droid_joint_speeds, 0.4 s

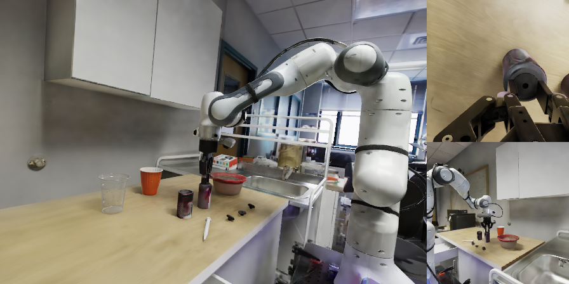R joints -6 2 13 -122 -1 124 -13, 543 65 259, 0 0 -100, -36 93 0, 30. Camera 85 741 464, 54 -84 -6, -83 -54 9

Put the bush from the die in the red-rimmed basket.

[-0.11, 0.00, -0.17, 0.21, 0.01, -0.20, -0.33, 1.00]
